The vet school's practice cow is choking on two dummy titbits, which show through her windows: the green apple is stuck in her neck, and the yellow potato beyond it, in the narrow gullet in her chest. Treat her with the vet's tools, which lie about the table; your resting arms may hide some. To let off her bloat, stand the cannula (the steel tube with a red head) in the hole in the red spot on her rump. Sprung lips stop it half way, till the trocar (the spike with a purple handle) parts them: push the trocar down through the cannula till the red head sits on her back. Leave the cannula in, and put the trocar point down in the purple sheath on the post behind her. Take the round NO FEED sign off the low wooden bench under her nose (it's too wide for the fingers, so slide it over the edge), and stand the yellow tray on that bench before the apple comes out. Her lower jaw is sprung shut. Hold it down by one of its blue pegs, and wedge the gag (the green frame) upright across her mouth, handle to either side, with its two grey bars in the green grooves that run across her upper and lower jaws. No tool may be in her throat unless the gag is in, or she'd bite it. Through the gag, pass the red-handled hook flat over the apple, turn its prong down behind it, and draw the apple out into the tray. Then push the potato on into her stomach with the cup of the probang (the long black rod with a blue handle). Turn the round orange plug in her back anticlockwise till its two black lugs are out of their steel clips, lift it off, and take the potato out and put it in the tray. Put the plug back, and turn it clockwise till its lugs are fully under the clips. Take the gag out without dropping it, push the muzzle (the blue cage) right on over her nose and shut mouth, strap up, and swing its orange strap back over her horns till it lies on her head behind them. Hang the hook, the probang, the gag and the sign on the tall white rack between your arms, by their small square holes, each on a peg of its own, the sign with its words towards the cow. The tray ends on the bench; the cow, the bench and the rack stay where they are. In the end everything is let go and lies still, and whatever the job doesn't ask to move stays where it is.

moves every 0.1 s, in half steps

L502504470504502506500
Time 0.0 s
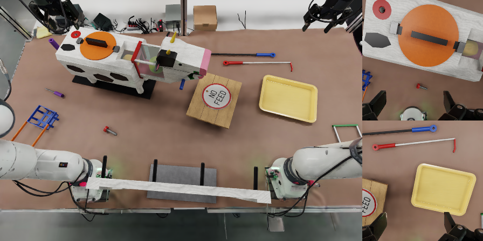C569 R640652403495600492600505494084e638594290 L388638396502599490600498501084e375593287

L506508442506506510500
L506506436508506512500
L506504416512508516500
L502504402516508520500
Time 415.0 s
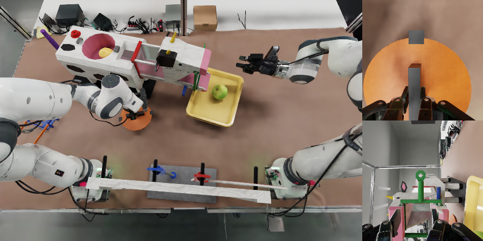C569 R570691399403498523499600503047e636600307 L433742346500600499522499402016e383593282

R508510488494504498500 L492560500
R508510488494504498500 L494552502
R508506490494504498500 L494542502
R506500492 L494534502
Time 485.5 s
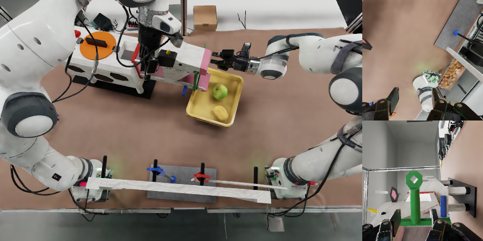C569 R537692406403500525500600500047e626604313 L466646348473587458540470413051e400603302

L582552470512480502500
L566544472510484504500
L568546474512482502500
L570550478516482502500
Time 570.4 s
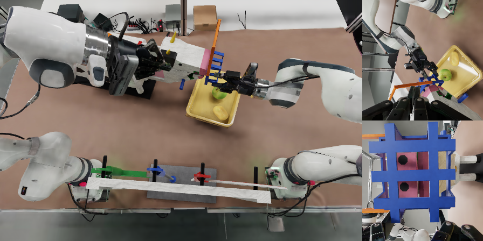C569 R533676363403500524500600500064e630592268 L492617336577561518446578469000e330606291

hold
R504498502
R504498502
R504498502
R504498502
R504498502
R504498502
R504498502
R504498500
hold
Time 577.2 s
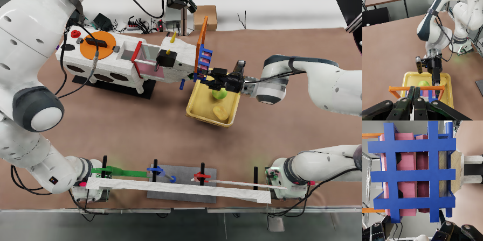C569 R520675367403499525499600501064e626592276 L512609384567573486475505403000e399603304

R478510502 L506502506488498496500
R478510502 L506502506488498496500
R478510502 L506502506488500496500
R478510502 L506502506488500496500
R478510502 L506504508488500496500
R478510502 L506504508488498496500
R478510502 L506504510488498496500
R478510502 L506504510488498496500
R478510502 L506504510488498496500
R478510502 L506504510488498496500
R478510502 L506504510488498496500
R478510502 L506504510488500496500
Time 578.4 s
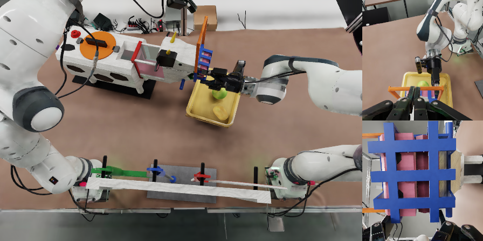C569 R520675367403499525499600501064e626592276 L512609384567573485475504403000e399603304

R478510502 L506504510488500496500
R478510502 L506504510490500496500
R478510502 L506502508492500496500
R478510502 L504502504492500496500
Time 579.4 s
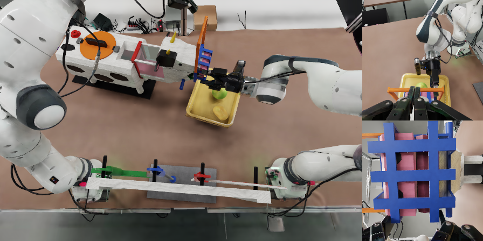C569 R520675367403499525499600501064e626592276 L513610384568572483475501403000e400605306

R478510502 L556552492
R478510502 L570562488
R478510502 L574568482
R478510502 L574572480
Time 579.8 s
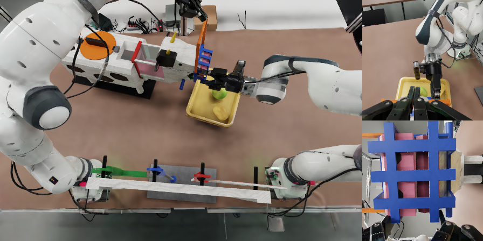C569 R520675367403499525499600501064e626592276 L522618383569570481474499403000e403606307

R478510502 L552570484
R478510502 L528566490
R478510502 L492554500
R478510502 L464542508
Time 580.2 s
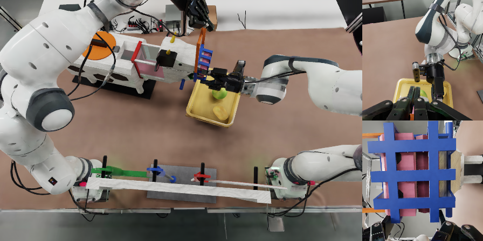C569 R520675367403499525499600501064e626592276 L528626382568570481475498403000e405607306

R478510502 L444534508
R478510502 L430528508502500496500
R478510502 L422526506
R478510502 L420528506
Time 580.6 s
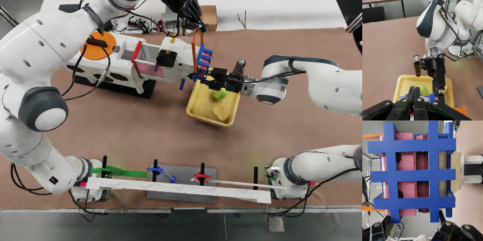C569 R520675367403499525499600501064e626592276 L521630385569570480475498403000e401605305

R478510502 L422532504502498494500
R478510502 L424532502502498492500
R478510502 L424534502502498492500
R478510502 L424534500502498492500
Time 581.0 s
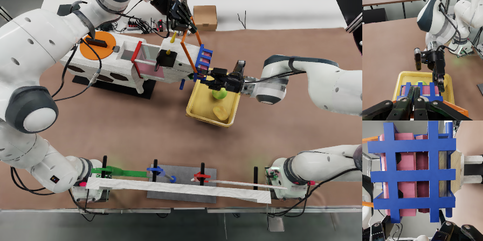C569 R520676367403499525499600501064e626592276 L513633388571567480475498403000e396602302

R478510502 L424534500502498490500
R478510502 L426534500502500490500
R478510502 L426538500502498490500
R478510502 L428542500500498490500
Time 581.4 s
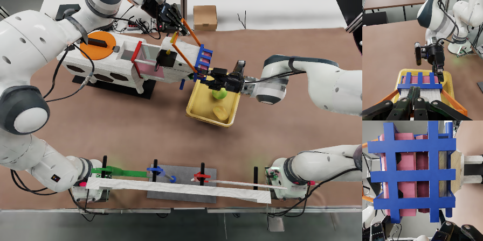C569 R520676367403499525499600501064e626592276 L504637390575563480475499403000e392599300

R478510502 L430544500500498488500
R478510502 L432544498500500488500
R478510502 L434548496500500486500
R478510502 L436548494500500486500
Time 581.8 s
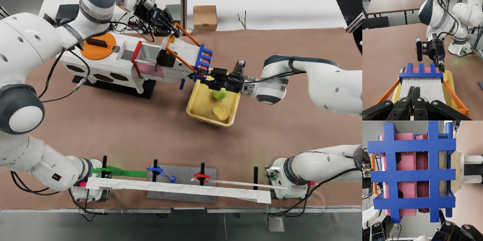C569 R520676367403499525499600501064e626592276 L497643392578558479475499403000e389598299

R478510502 L442548490498500486500
R478510502 L444546488498500488500
R478510502 L458534484500500492500
R478510502 L462530484500500492500
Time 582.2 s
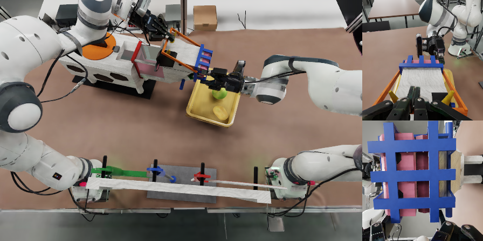C569 R520676367403499525499600501064e626592276 L492649394581554478475499403000e387598299

R478510502 L466526482502500492500
R478510502 L470520482502500494500
R478510502 L468522484
R478510502 L470520484
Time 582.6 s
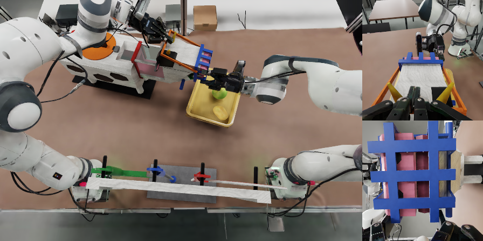C569 R520676367403499525499600501064e626592276 L491652394582552478475499403000e387598299

R478510502 L470518484500500496500
R478510502 L472520484
R478510502 L472522484500500494500
R478510502 L472522486
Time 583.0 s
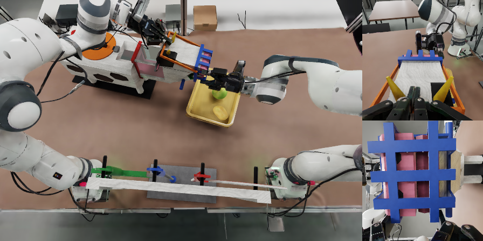C569 R520676367403499525499600501064e626592276 L489654394583551478475499403000e386598300

R478510502 L474520486
R478510502 L476514486
R478510502 L478512486
R478510502 L478512486
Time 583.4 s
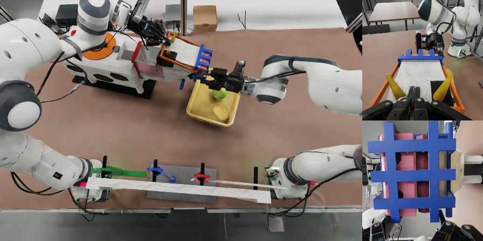C569 R520676367403499525499600501064e626592276 L489655394584550478475499403000e386598300

R478510502 L478512486
R478510502 L478512486
R478510502 L480512488
R478510502 L482514490
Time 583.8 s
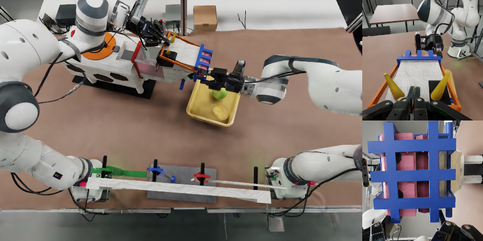C569 R520676367403499525499600501064e626592276 L488654393584549478475500403000e386597299

R478510502 L486516492
R478510502 L488516494
R478510502 L490518494
R478510502 L490518496
R478510502 L490518496
R484506502 L490516496
R490504500 L490516496
R494500500 L490516496
R500496500500500500490 L490516496
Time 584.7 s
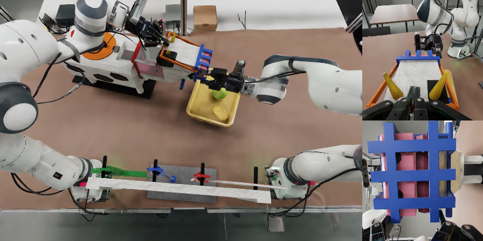C569 R520676367403499525499600501064e626592276 L487654393585549478475500403000e385597298

R500496500500500500521 L490516496
R500496500500500500521 L490516496
R500496500500500500521 L490516496
R500498500500500500517 L492516496
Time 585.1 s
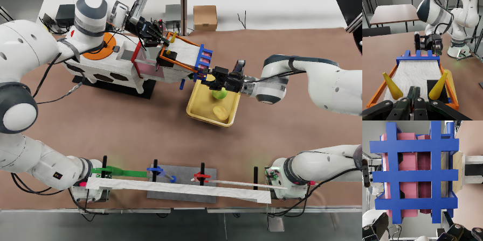C569 R520675367403499525499600501082e626592276 L487654392585549478475500403000e385597298

L492516496
R504504498 L492516496
R504504498 L492516496
R504504498 L492516498
R504504498 L492516498
R504504498 L492516498
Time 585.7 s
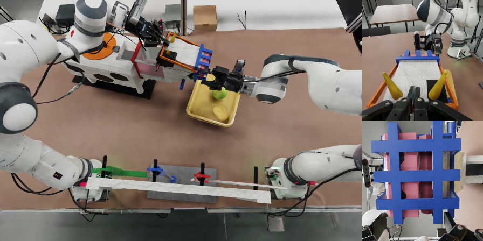C569 R519674367403499525499600501084e626592276 L487654392585549478475500403000e385597298

R504506498 L492516498
R504506498 L492516498
R502504496 L492516498
R502504496 L492516498
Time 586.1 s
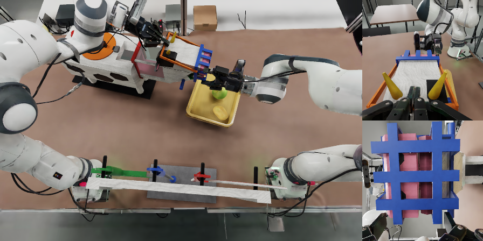C569 R520675367403499525499600501084e627592276 L487654392585549478475500403000e385597298

R502504496 L492516498
R502504496 L492516498
R520504492 L494516498
R538504488 L494516498
R554504484 L494516498
R564500476 L494516498
R582492470 L502500496
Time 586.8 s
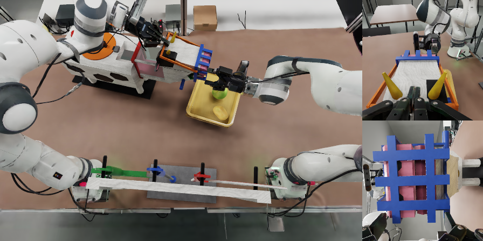C569 R525676368404499528499600500084e628592275 L487654392585549478475500403000e385597297

R594482464502494500500 L512482494
R604472464502494498500 L512462494
R610466466500494498500 L512440494
R596468466500494498500 L510436496
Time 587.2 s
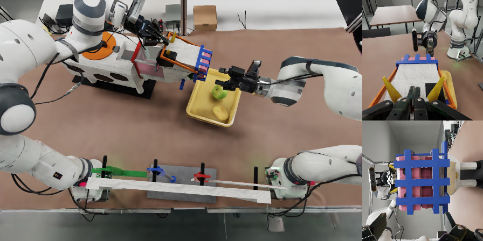C569 R536675367404499528499600500084e630592269 L487652392585548478475500403000e385597297

R582470466500494498500 L490430504
R570476466500492498500 L466430512
R562482468500492498500 L452434518500500506500
R546488472500492498500 L440432522500500506500
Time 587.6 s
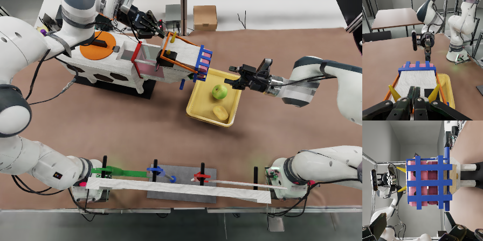C569 R547671366404499528499600501084e633592261 L482641392586547479475501403000e382596295

R530494474500494498500 L436432522498500508500
R518496474498492498500 L440434522498500508500
R512498474498492498500 L442436522498500508500
R512498474498492498500 L450442520498500508500
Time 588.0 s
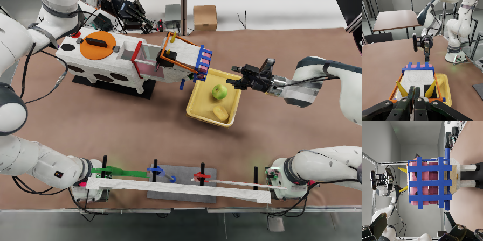C569 R548670366404498528499600501084e633592260 L472632395586547478475501403000e380595294

R512498476498492498500 L458450518498500508500
R512498476498494498500 L466458516500498510500
R512498476500494498500 L476468514500498510500
R512498476500494498500 L482474512498500510500
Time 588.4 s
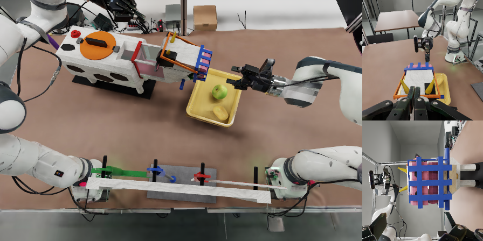C569 R548671366404498528499600501084e633592260 L466626396586547479475502403000e379595294

R512496476500494498500 L486476510498500508500
R512496478500494498500 L486480510498500508500
R512496478500494498500 L488482512498500508500
R512496478500494498500 L488484512498500508500
